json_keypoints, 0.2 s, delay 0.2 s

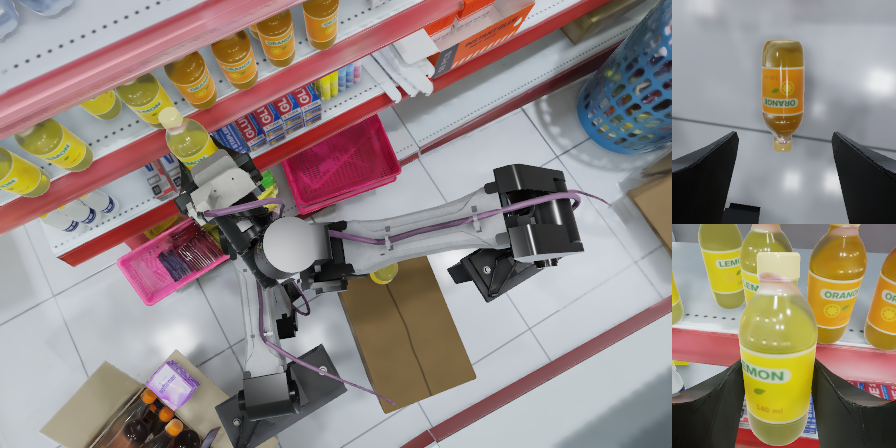R 342 162 734, 98 10 17, 10 -99 2, 46. L 198 230 125, 49 10 -86, 13 -99 -4, 70. Camera 78 109 1229, 18 -11 -98, -50 -87 0
{"right": {"points": [224.5, 150.1, 713.7, 338.9, 194.9, 733.3, 345.5, 129.6, 734.4]}, "left": {"points": [139.1, 218.1, 228.7, 204.2, 185.7, 123.3, 192.3, 274.6, 126.8]}}

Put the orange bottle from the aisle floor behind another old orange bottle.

{"right": {"points": [223.1, 176.1, 717.2, 337.1, 207.9, 739.5, 341.0, 188.3, 738.4]}, "left": {"points": [131.4, 216.6, 205.3, 192.3, 186.9, 96.5, 181.3, 275.9, 103.3]}}
